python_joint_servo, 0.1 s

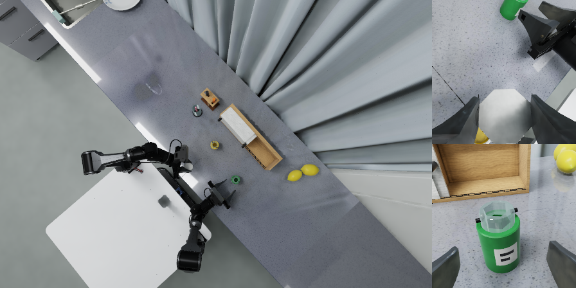R joints 43 90 -28 59 -55 -24, 342 -176 58, 97 -7 -24, -7 -100 -2, 68. L joints -30 76 -63 -35 47 13, 256 37 136, 29 -65 -70, -58 -70 41, 43. Camera 358 -55 1299, 6 7 -100, 75 -66 0
right.servo_j([0.750, 1.568, -0.488, 1.025, -0.965, -0.413])
right.gripper.move(0.068)
left.servo_j([-0.523, 1.333, -1.100, -0.604, 0.828, 0.231])
left.gripper.move(0.043)

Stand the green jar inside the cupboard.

right.servo_j([0.759, 1.558, -0.480, 1.020, -0.964, -0.426])
right.gripper.move(0.069)
left.servo_j([-0.513, 1.322, -1.086, -0.497, 0.755, 0.317])
left.gripper.move(0.000)
